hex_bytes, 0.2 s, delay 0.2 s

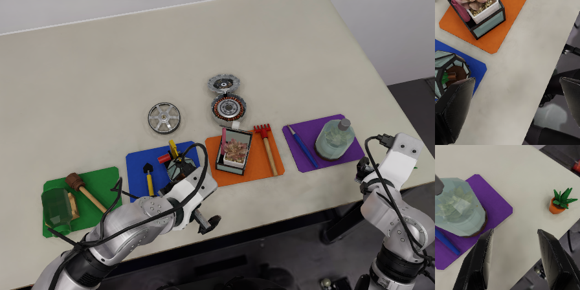R 341 611 287, 36 57 74, 88 5 -47, 46. L -29 607 203, 46 78 42, 64 4 -77, 82. Camera 712, 0 88 48, 100 0 0

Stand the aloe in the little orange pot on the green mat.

8048FB87680A7407C96F9800800800800800800002
